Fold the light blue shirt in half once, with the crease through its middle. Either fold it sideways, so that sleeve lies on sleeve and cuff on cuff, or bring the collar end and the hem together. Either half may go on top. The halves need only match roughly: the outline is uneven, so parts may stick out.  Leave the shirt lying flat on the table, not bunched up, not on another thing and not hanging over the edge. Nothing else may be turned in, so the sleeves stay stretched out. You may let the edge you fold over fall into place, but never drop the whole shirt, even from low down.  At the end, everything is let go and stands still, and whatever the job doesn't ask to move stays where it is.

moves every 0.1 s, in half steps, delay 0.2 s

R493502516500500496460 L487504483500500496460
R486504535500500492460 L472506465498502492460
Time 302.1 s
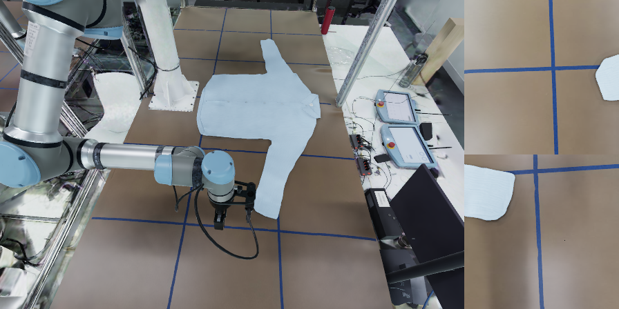C554 R490693329500600503487503401088 L550690734508600505488505401088

R471510567499498484460 L447512430497502486460
R458514596499498478490 L426516401495504480490
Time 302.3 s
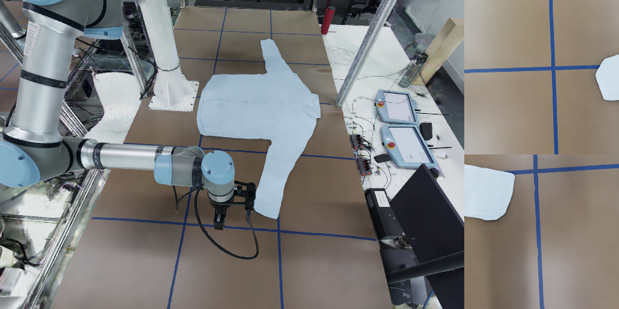C554 R489694329500600503487503401087 L549690733508600504488505401088

R446518627497496472473 L402520370493504474465
R437520649496496466488 L385524347493504470479
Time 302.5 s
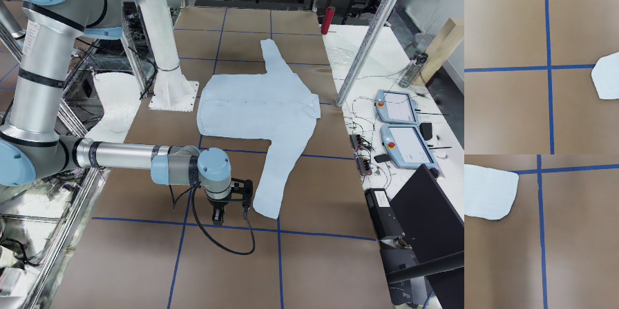C554 R488694333504600503488503401056 L546691729511599504488505401065

R431520665496496464500 L372526331491506466494
R428520673498496460500 L366528324490506464500
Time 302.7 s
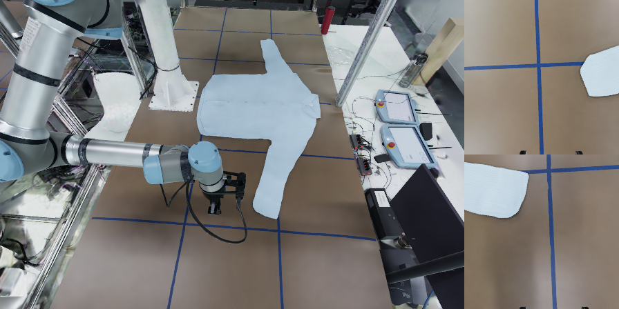C554 R484696341510600502489503401048 L540693721517599503487505401048

R428520675500496460500 L366526322490506464500
R428518673500496460500 L368526324488506464500
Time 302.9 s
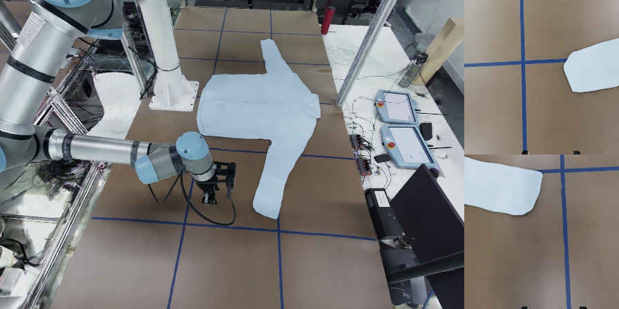C554 R480698351517599500490502401044 L532695711524597502486505401044

R435516661502496464500 L379522337489504466500
R441514649504498466500 L389520349489504468500
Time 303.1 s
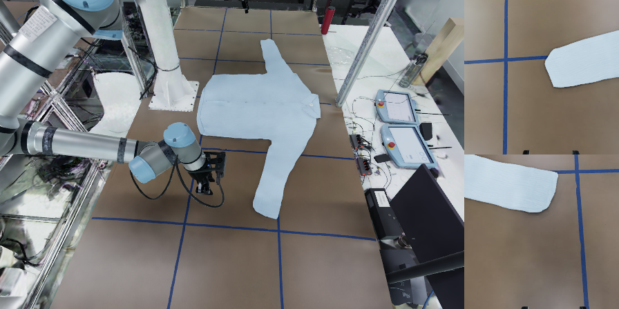C554 R475700361525597499491501400044 L524697701531595500485505401044

R450510632505498470500 L402516366489504472500
R457510620505498474500 L415514380491504476500
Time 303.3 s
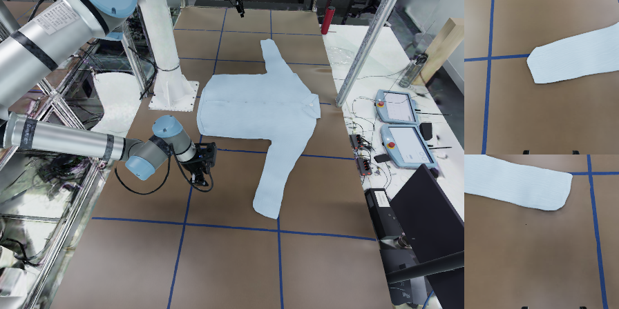C554 R471702370532595498492501400044 L517699691537593498485504401044

R461508610505498476500 L421514391491504478500
R465510606503496476500 L425516397493504480500
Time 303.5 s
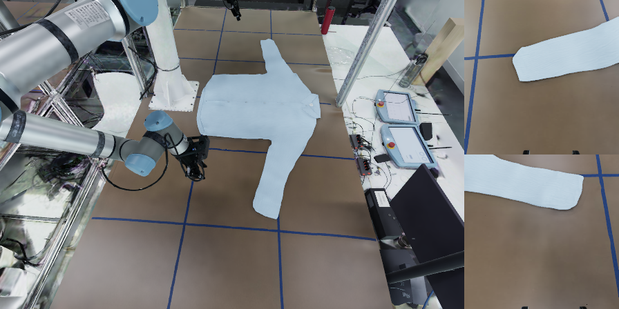C554 R468703377538593498492502400044 L511700684543590496484503401044

R465512608503496476500 L425518397493504480500
R465514612503494476500 L423520393493504478500
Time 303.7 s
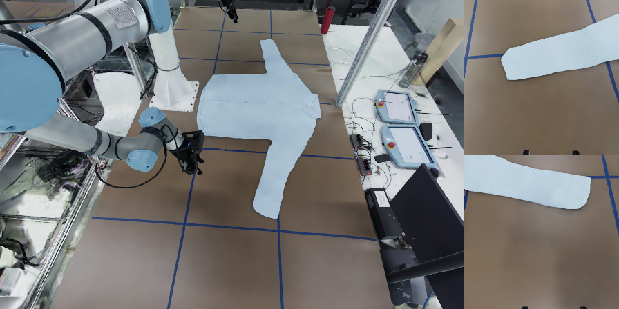C554 R465704383542591498492502400044 L507701678546588495484503401044

R458520632503492472500 L413524380493504476500
R453524648503490468500 L402530366491504472500
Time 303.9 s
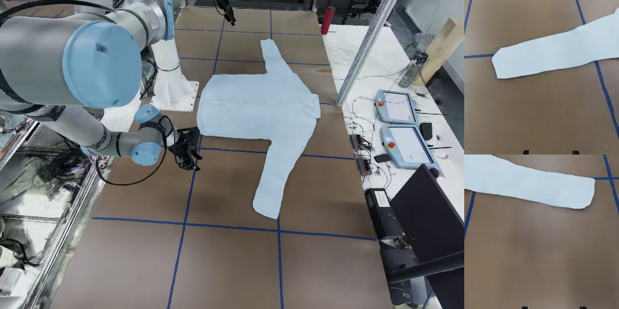C554 R463705387546589497491501400044 L502703671550586493483502401044

R443532663502490466500 L391536349491504470500
R437534669500492464500 L383540337491506468500
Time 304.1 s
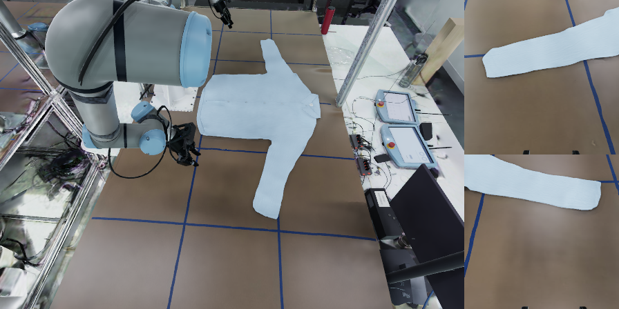C554 R461706395551586497493501400044 L497705665554584492483502402044

R434540673500494464500 L376544327489508466500
R434544675500494462500 L370548320488508464500
